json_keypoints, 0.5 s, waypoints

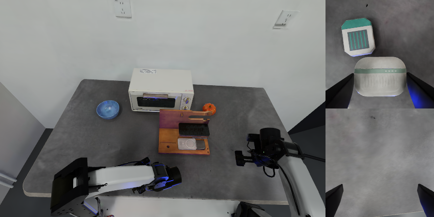R 202 -351 138, 23 -10 -97, -8 -99 9, 87. L 151 93 54, 35 24 -91, 55 -84 -1, 60. Camera -70 46 812, 64 -1 -77, 2 -100 3
{"right": {"points": [174.1, -338.7, 254.5, 206.2, -297.7, 133.9, 198.0, -404.0, 143.0]}, "left": {"points": [108.7, 64.9, 162.6, 172.5, 59.5, 53.4, 128.6, 126.9, 54.0]}}

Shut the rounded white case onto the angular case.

{"right": {"points": [174.1, -338.7, 254.6, 206.2, -297.3, 133.9, 197.9, -404.4, 143.1]}, "left": {"points": [105.8, 77.8, 166.2, 160.1, 95.9, 58.9, 134.7, 126.6, 58.6]}}
